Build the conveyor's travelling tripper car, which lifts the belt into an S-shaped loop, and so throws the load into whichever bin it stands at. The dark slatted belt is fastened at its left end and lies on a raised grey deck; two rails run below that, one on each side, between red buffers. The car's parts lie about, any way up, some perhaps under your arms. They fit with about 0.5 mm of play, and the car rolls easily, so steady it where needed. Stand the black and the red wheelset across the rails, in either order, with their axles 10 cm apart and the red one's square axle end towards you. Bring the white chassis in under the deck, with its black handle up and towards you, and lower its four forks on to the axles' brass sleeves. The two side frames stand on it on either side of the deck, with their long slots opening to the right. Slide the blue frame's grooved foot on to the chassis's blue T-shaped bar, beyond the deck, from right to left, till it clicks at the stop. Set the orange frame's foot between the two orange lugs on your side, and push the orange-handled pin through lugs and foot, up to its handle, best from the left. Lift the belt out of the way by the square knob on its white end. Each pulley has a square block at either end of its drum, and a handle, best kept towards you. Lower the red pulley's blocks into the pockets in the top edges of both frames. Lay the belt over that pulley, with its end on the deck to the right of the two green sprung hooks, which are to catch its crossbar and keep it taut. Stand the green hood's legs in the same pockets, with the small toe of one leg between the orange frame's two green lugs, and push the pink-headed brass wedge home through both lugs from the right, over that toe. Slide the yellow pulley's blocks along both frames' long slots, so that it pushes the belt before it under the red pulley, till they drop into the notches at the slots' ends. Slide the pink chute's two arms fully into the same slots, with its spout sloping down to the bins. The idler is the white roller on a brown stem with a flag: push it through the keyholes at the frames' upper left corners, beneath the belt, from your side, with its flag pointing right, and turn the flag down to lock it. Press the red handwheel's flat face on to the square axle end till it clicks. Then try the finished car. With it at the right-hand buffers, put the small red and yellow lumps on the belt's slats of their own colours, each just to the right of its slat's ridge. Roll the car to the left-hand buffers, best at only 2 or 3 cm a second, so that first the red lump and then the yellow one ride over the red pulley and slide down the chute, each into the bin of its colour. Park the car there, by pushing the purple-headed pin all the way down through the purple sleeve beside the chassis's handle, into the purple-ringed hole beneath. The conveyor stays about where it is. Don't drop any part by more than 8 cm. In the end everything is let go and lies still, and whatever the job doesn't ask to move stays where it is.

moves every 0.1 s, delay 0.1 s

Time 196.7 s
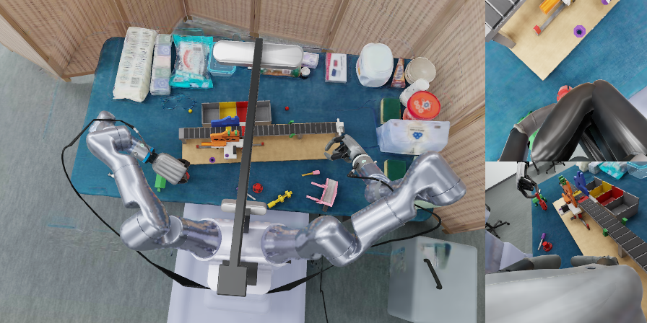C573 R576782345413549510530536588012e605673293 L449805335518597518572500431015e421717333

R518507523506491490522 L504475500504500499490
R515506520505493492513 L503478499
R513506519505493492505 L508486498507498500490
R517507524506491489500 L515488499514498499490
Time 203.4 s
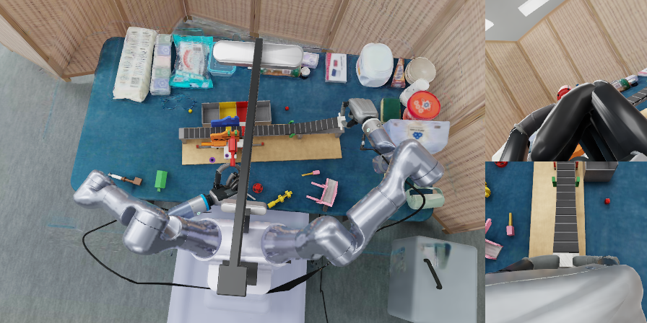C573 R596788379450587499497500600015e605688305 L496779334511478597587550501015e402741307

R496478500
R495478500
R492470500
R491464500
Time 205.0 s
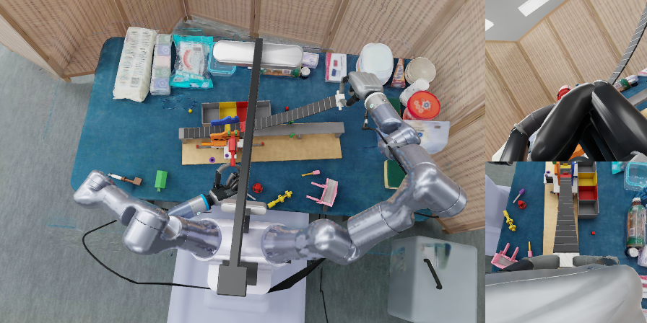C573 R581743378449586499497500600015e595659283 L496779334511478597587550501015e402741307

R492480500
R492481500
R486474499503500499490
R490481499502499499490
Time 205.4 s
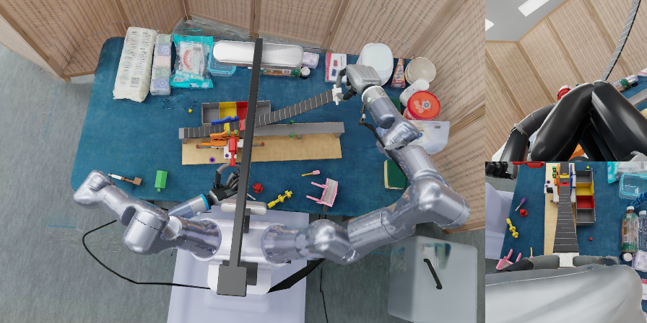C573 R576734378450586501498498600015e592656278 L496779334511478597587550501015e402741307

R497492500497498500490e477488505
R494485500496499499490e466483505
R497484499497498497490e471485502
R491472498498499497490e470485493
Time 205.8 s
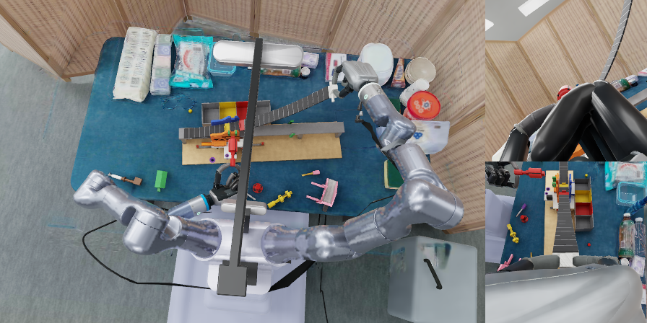C573 R573731378447585500498499600015e587653277 L496779334511478597587550501015e402741307

R489467497499498494490
R485467497500498494490
R491481498500498496490
R490484498
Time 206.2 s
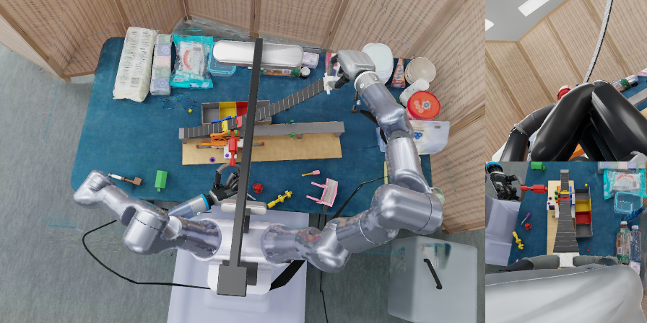C573 R567719378449586499497500600015e575648275 L496779334511478597587550501015e402741307

R483478498
R478473497
R488484498
R487485498
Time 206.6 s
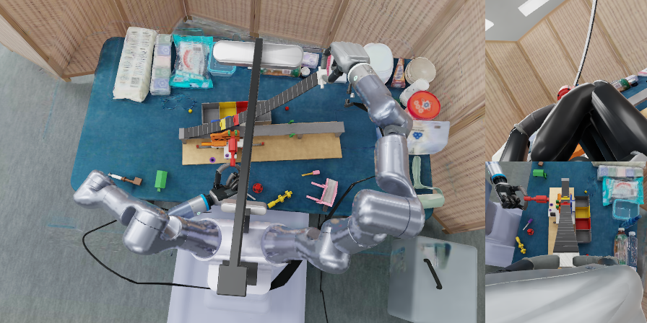C573 R560710378449586499497500600015e566646273 L496779334511478597587550501015e402741307

R481480498
R475475497
R486485498
R485486498
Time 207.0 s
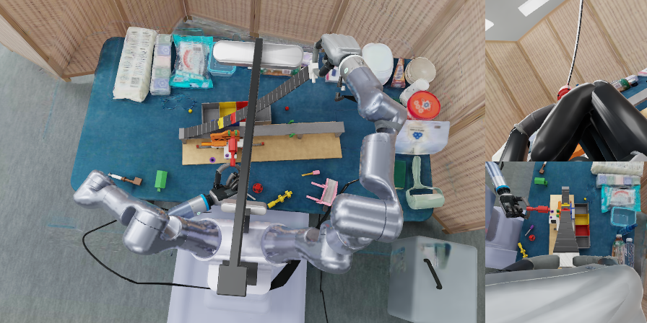C573 R553702377449586498496500600015e557645271 L496779334511478597587550501015e402741307

R479480498
R472476497
R483485498
R483486498
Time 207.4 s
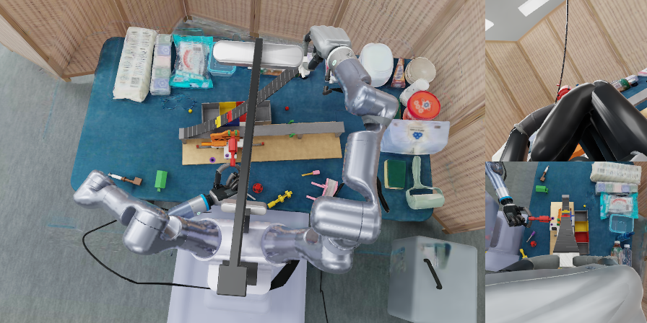C573 R544694377449586498496500600015e549646271 L496779334511478597587550501015e402741307

R477481498
R471478497
R482486498
R482486498 L499501508
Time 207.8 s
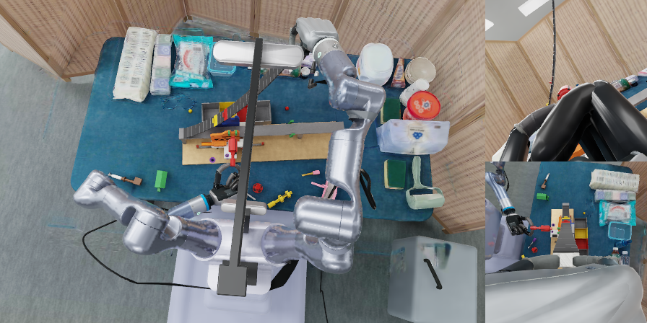C573 R535687377449586498496500600015e543647272 L496779334511478597587550501015e403740308

R476481498 L499501516
R472479497 L499501521500499501490
R483487498 L500500514
R495496499 L501500518
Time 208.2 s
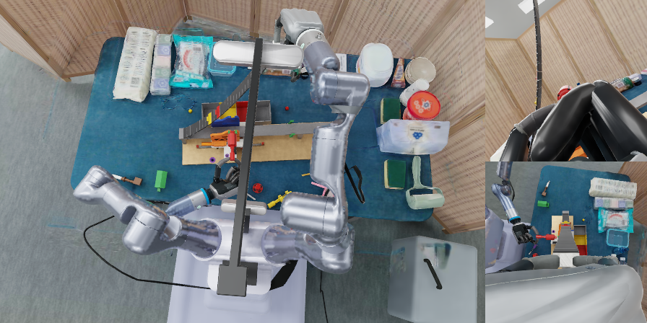C573 R525679376449586499496499600015e538649274 L496779340510479597587550502015e403738311

L501502526500500500490
R501501499e494502500 L500500519
R500501499e494502500 L500500516501500500490
L500502518499500500490
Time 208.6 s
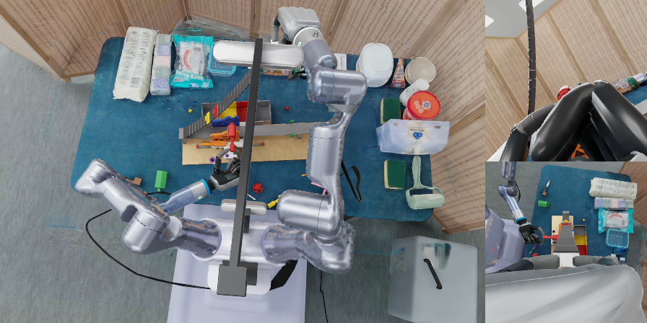C573 R525679376450587498496500600015e537649274 L496780348509479597587549502015e405736314

L499501520
L500500512
L500503509
L500506508500499500490
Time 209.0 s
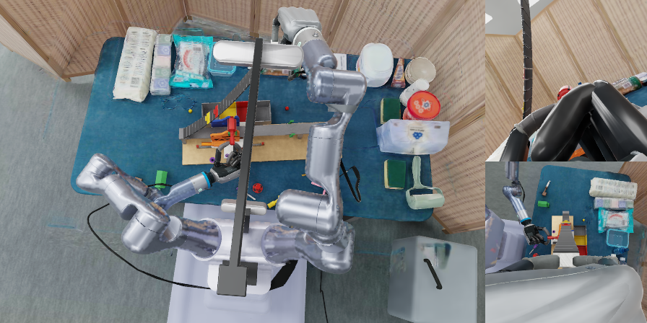C573 R525679376450586498496500600015e536649274 L496780354509480598587549502015e406734317

L501506508
L501504506
L501504506
L501504506
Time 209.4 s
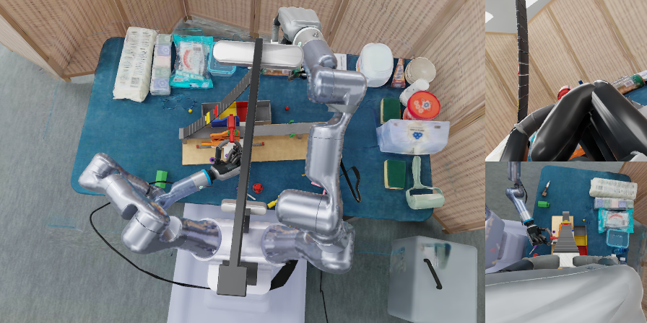C573 R525679376450586498496500600015e536650275 L496782357507480598587549504015e407734318

L501504506
L501503504
L501502501
Re495502500
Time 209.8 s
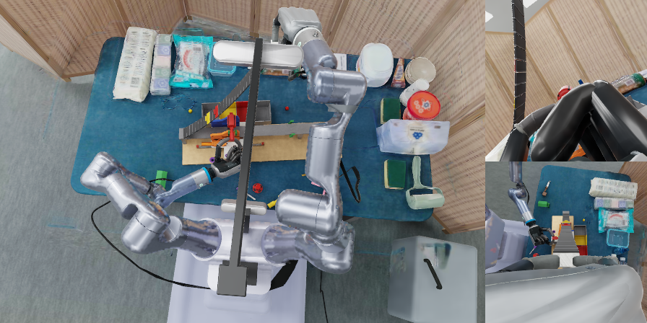C573 R525679376450587498496500600015e536650275 L496784359507480598587549504015e408735319

Re495502500
hold
hold
hold
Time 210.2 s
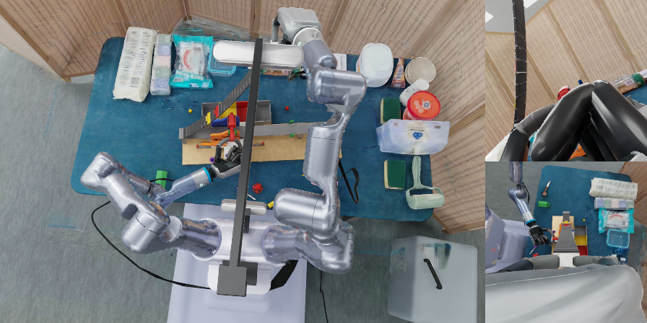C573 R525679376450586498496500600015e535650275 L496784359508480598587549503015e408735319

L501504500500500502490
L501507500500500504490
L500507501500500504490
L501506501501499503490
L501506501501499504490
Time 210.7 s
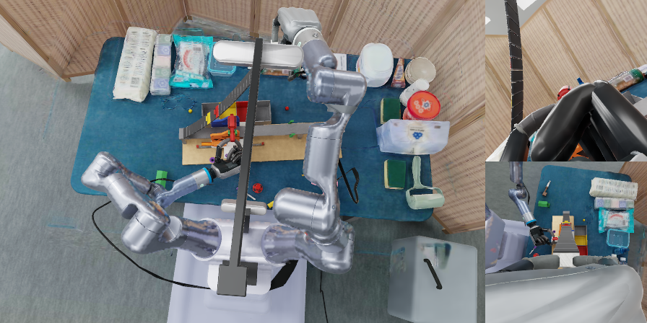C573 R525679376450587498496500600015e535650275 L496786359509479597584553504015e409735319

L500507500500499504490
L499505500
L500502500
hold
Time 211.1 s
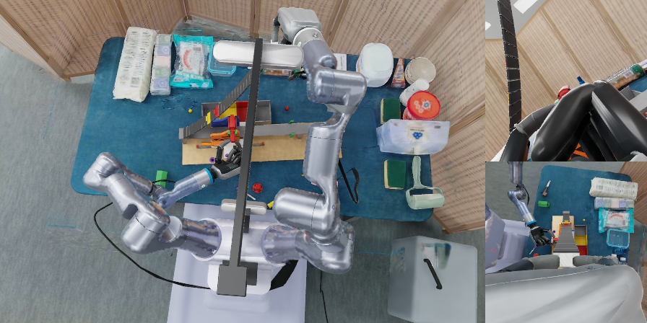C573 R525679376450587498496500600015e535650275 L496788359509479597582557505015e409736319

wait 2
L499503501
L499506501
L499508500
L499505499
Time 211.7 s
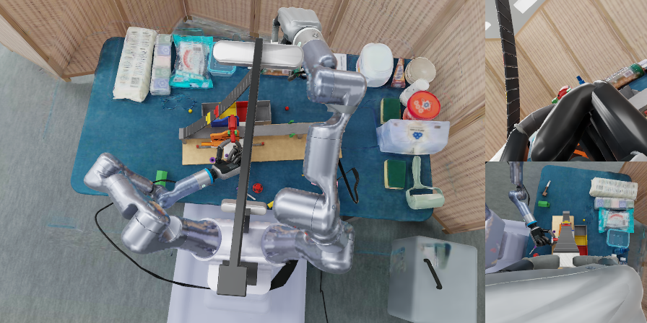C573 R525679376450587498496500600015e535650275 L496790359509479597582557505015e410737319

L499503499
hold
hold
L499503500
L499505500
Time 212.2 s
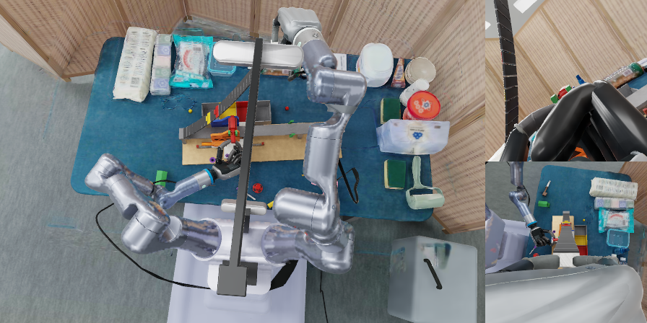C573 R525679376450587498496500600015e535650275 L496791359509479597582557505015e410738318

L499504500
hold
hold
hold
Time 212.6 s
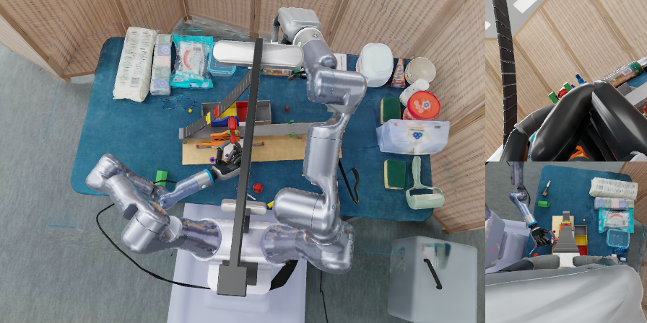C573 R525679376450587498496500600015e535650275 L496792359509479597582557505015e410738318

hold
L492500499
L485500499
L480500501
L480500501
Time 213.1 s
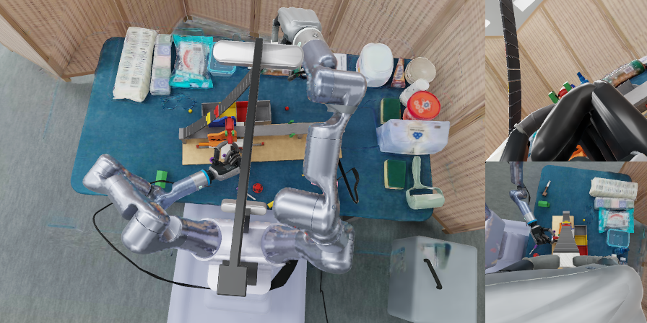C573 R525679376450587498496500600015e535650275 L492792358508480598582556505015e409737318

L488500500
L490500500
L489499500
L487499501
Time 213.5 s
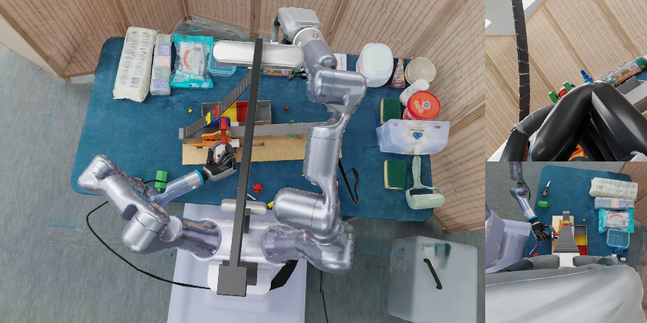C573 R525679376450587498496500600015e535650275 L487792358508480598582557505015e406735317

L493499501
L495499500
L494499500
L491500501
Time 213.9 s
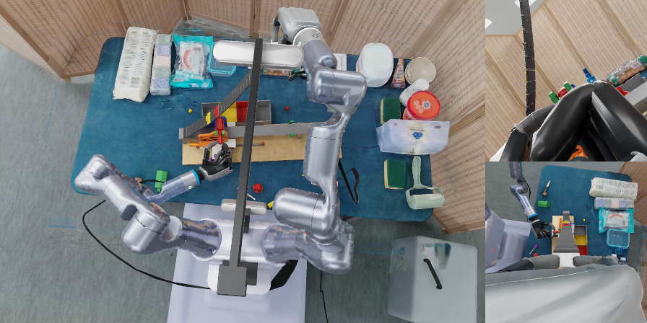C573 R525679376450587498496500600015e535650275 L484792358509480598582557505015e405733316

L491500501
L492499500
L495499500
L498499501
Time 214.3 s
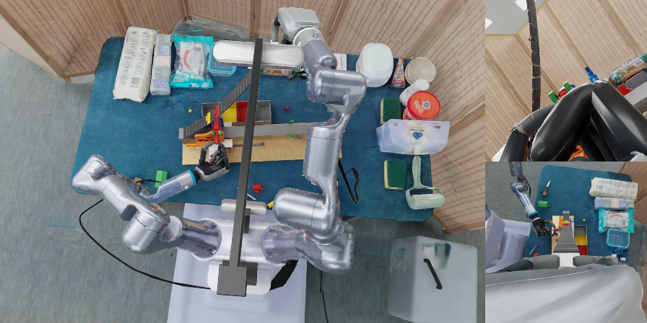C573 R525679376450587498496500600015e535650275 L481792358508480598582557505015e404732316

hold
hold
hold
hold
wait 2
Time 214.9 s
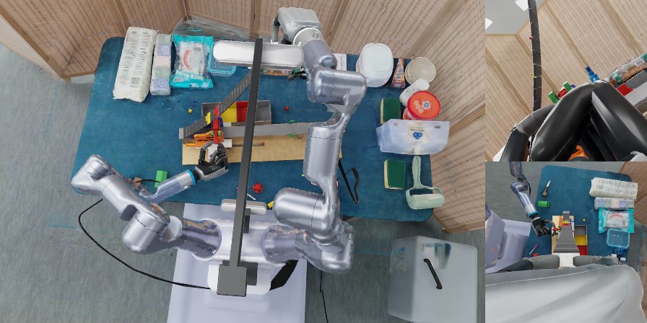C573 R525679376450587498496500600015e535650275 L481792359508479598582557505015e404732316

hold
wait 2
L500500500500500500514
L500500500500500500512
L500500500500500500508
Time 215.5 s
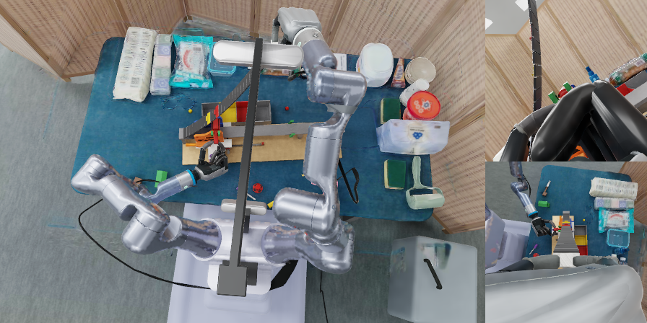C573 R525679376450587498496500600015e535650275 L481792359508479597582557505016e404732316

hold
hold
hold
L500500498500500500515
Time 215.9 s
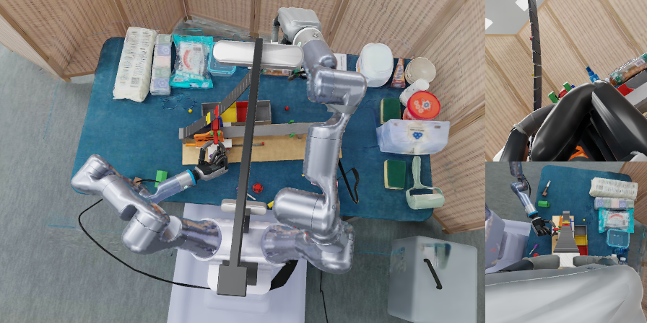C573 R525679376450587498496500600015e535650275 L481792359508479597582557505017e404732316

L500501497500500500515
R512510500 L499502493500500500509
R524519501 L499503489
R528521501 L499504488
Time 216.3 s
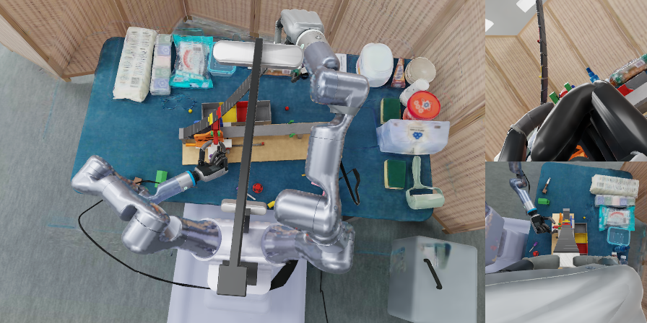C573 R528682376451587498496500600015e536650274 L481792357509479597582557505029e404733315

R515512500 L499503492
R514513500e503499498 L499503492
R521518501e507498498 L499503490
R529522501 L499504488
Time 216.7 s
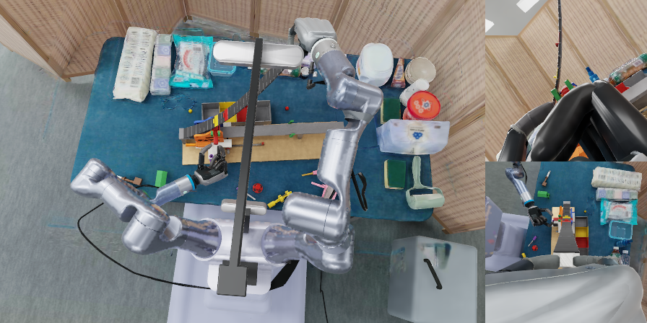C573 R537689377451587498495500600015e539648272 L481792354509479597582557505029e403734313

R517513501 L499503492
R516514501 L500502496
R522519501
R528524501
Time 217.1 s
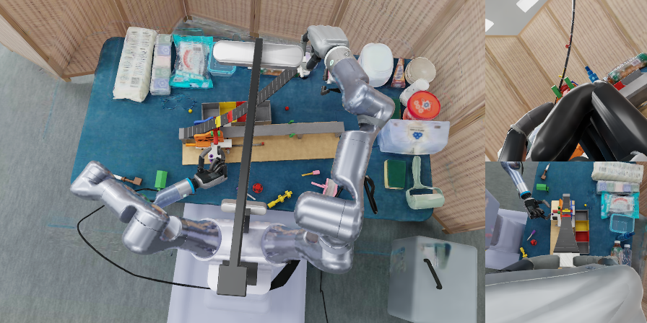C573 R545696377451587498495500600015e544647272 L480793352509479597582557505029e403735312

R515515501e508499503
R514516501e507499504
R520522501
R526527500
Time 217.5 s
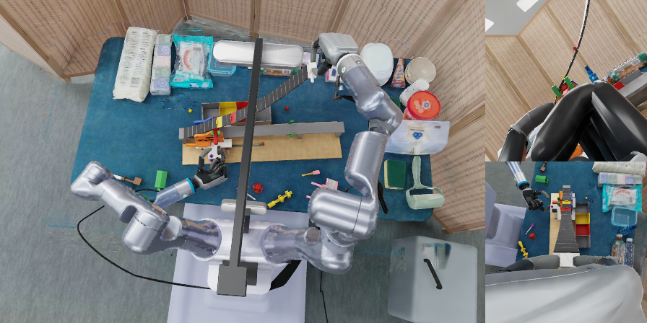C573 R553703377451587498495500600015e550646273 L480793351509479597582557505029e403735312

R514516500
R513517500
R518524501
R523529501
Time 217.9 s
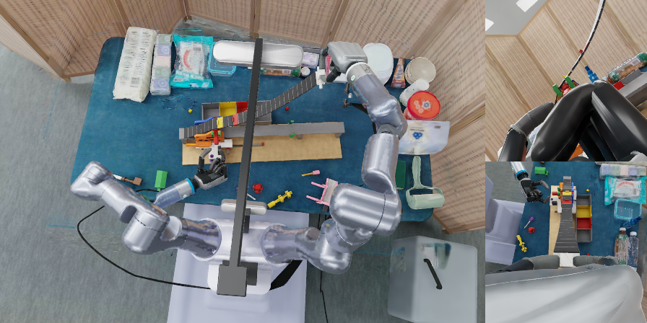C573 R561712377451587498495500600015e559646275 L480793351509479597582557505029e403735312

R513517501
R511517501
R515525501
R520529502
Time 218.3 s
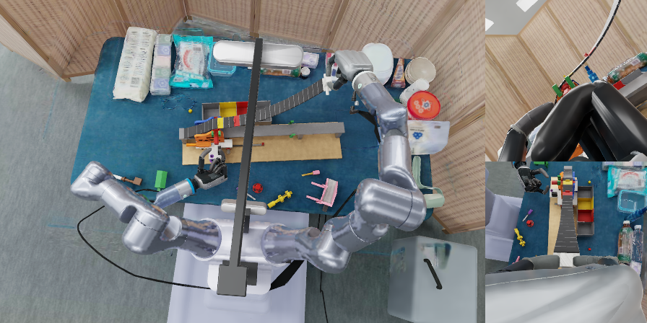C573 R569723378452587497495500600015e571647277 L480793351509479597582557505029e403735312

R510517501
R508517501500502502490
R512527501
R515532501500503503490
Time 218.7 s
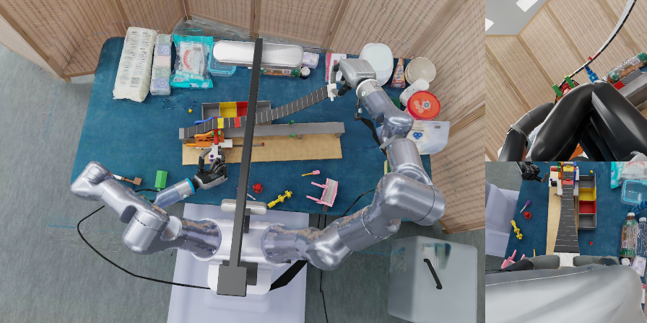C573 R573731378453588497494500600015e579650280 L480793351508479597582557505029e403735312

R505518501500503504490
R504519501500503504490
R508528501
R510534501
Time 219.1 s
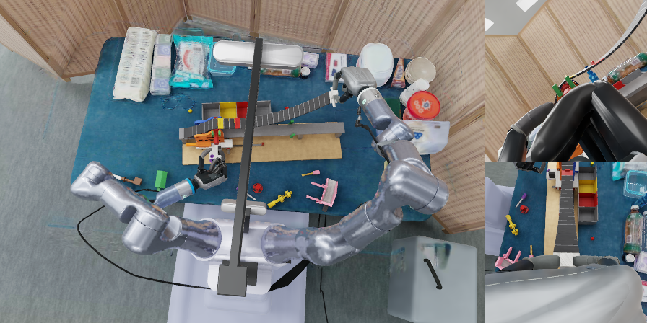C573 R577742378451587498495500600015e582653286 L480793351508479597582557505029e403735312

R509535501
R508535501
R508535501
R505535501
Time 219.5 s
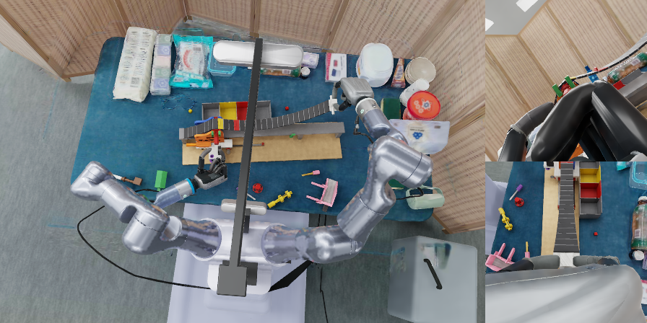C573 R580758378450587498496500600015e581661301 L480793351508479597582557505029e403735312

R504536501
R503536501e507526523
R501536500e508527521
R497536500
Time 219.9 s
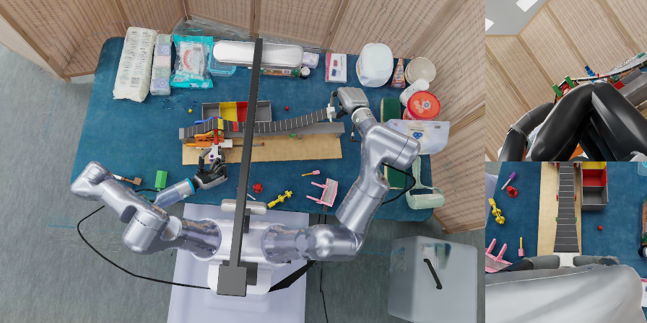C573 R581771378451587498496500600015e582670310 L480793351508479597582557505029e403735312

R497536500
R495536500
R493535500
R493532500
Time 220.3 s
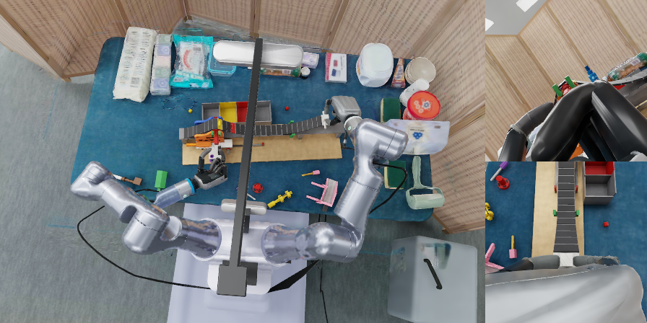C573 R579786378450587499496500600015e583682318 L480793351508479597582557505029e403735312

R496522500
R496517500
R496517500
R496516500
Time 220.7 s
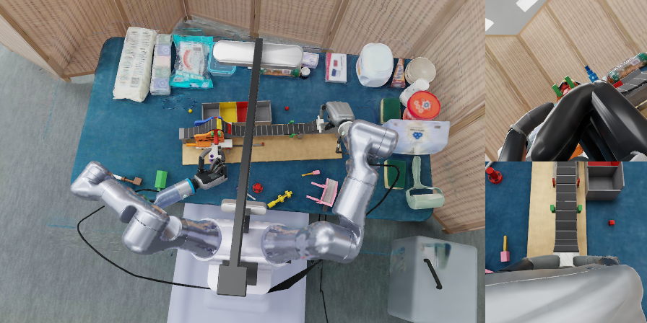C573 R577796378450587499496500600015e583691322 L480793351508479597582557505029e403735312

R497512500
R497509500
R498508501
R498508500
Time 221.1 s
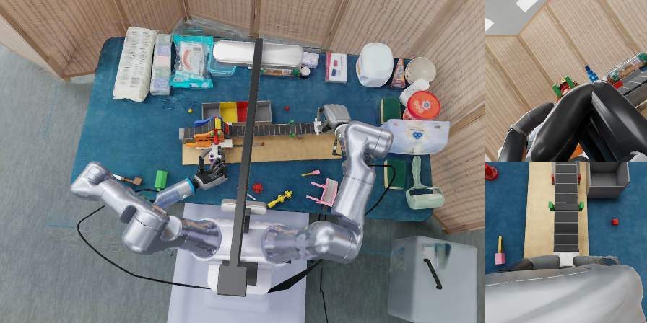C573 R576800378450587499497500600015e582695324 L480793351508479597582557505029e403735312

R498507500
R498507501
R498507501
R499504500
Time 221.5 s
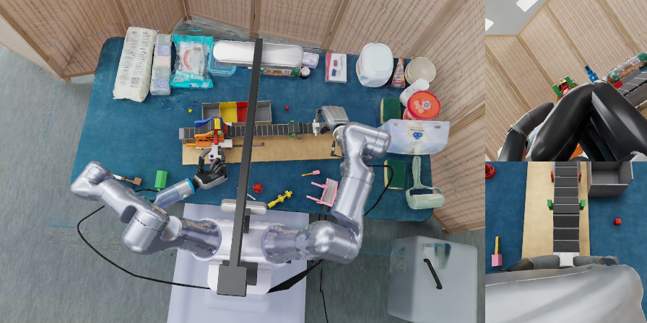C573 R576803378450587499497500600015e582698324 L480793351508479597582557505030e403735312

hold
hold
hold
R500500501499500500514 L494501499493498495540
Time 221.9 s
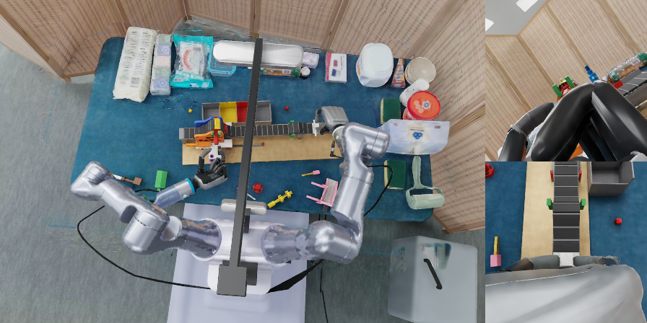C573 R575803378450587499497500600015e582699324 L480793351508479597582557505030e402735312

R500500501499500500510 L488503497487497491540
R500499500500500500519 L485502496486496490529
R501498500500500500514 L485502496486496490513
R507488499500500500508 L486502496486495489507
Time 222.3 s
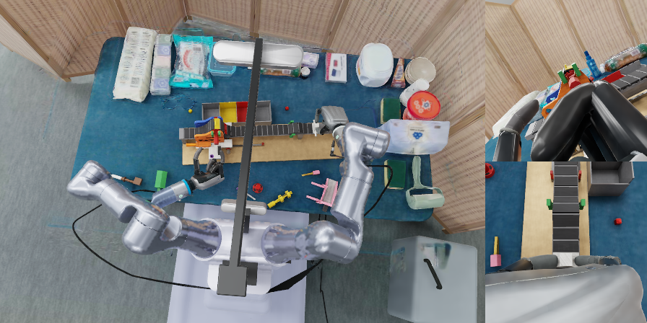C573 R575803378450587498497500600024e582698324 L476795350502497600589546499071e401733312

R514480498 L485502496487495489500
R519480487503499499500 L487501496488495491500
R520485476505499500500 L487501498490496493500
R520490473504500501500 L490501498491496493500
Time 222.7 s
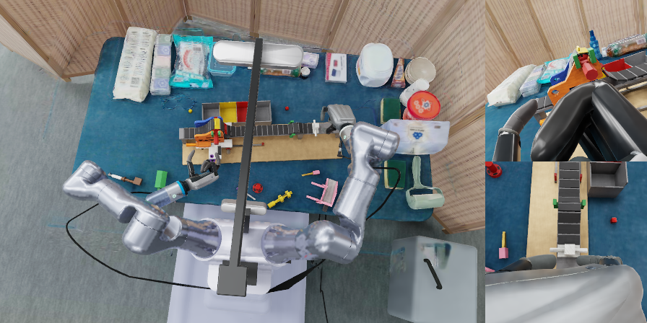C573 R580796375450587501495496600026e586694321 L471796348496517598595532498073e400731311

R520490474506499500500 L490501498492496493500
R520489471507499500500 L490502497491496493500
R521490469506500501500 L490501498491496493500
R521490471508500501500 L490501498491496493500
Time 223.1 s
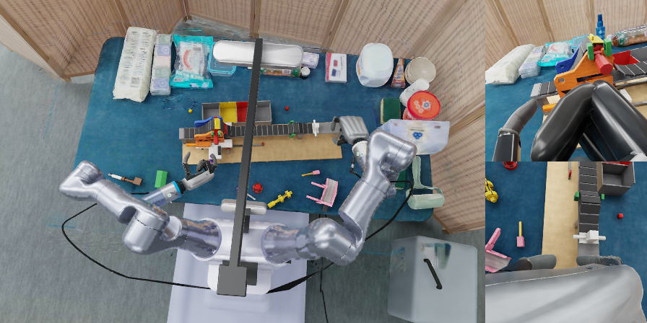C573 R588792364449586508494487599026e596697316 L467797347493532595598522500073e399729311

R522490472510501500500 L490501498491496493500
R522491472510501500500 L490501498491496493500
R524495474510505500500 L489501497490496493500
R527499475511509499500 L488502497489495492500
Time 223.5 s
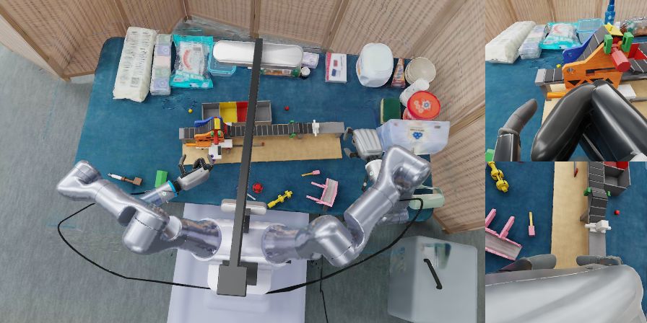C573 R598787351450584523497471596026e608705306 L462798346491548587599510504073e398727310

R520501481508507500500e519522474 L490501498492496494500
R517495480508508500500e517515473 L490500498492496493500
R517488476509511498500 L488502497489495491500
R513490480507509499500 L490501499493496494500
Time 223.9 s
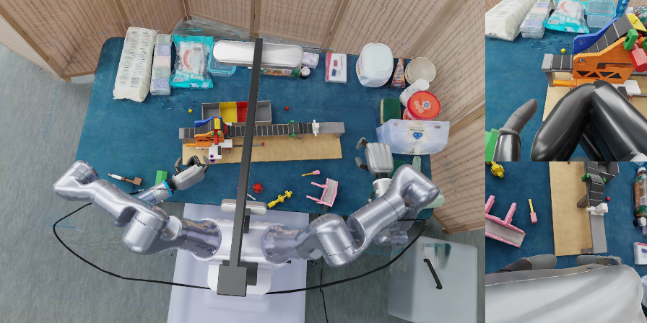C573 R607785342457581540508459591026e615713296 L458799345492562578599499511073e397725310

R504496492503503501500e509501482 L490501498492496494500
Re507495486 L487502497488494491500
L484502497487493490500
L484503497487493490500
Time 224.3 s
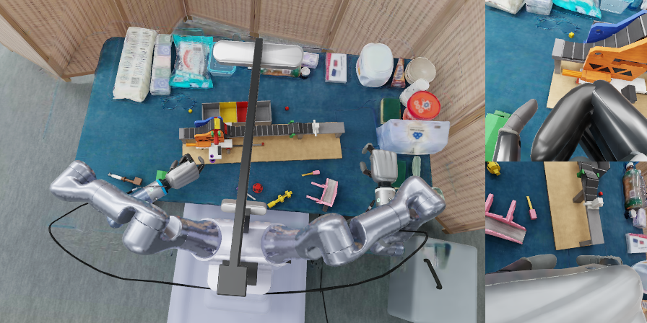C573 R608784340458579544511456589026e618714290 L455800343495573568598490518074e396724309

L484503497487492490500
Re504496491 L484502497487492490500
Re505495489 L484502497487492490500
L483502498488492490500
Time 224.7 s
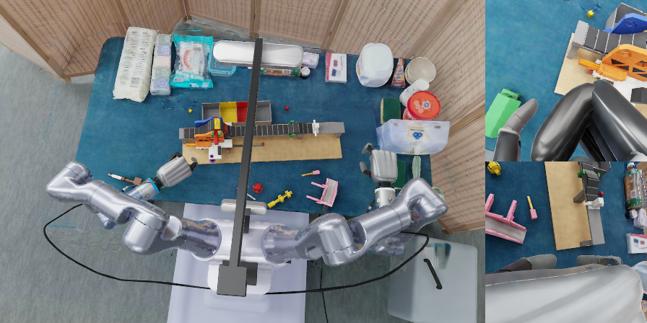C573 R608784340458579544511457589026e618714289 L449802342501586550592480533074e395721308

L483503498488492490500
L483503497488492491500
L484502497488491491500
L484502497487491491500
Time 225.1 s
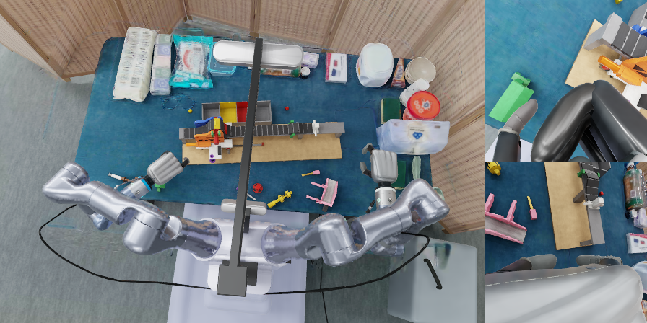C573 R608784340457579544511457589026e619713288 L443803340510594533584474548074e394720307

Re504497491 L484503497487491491500
Re504497490 L484503497488491491500
L485503497488491491500
L484502497488491491500
